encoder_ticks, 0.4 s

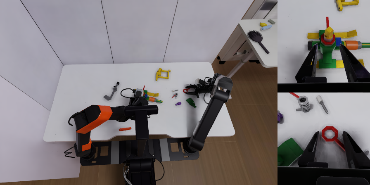R joints -29 134 -90 64 60 -113, 367 -360 13, 24 84 -49, 96 -29 -1, 45. L joints -67 108 -60 -13 42 -26, 284 -20 102, 82 -27 -51, -31 -95 1, 43. Camera -144 24 921, 49 -3 -87, -5 -100 1
1724,3572,1023,2776,2735,762,45,1286,3277,1371,1902,2526,1757,43

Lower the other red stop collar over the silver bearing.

1730,3568,1030,2771,2736,766,41,1286,3277,1371,1902,2526,1757,44
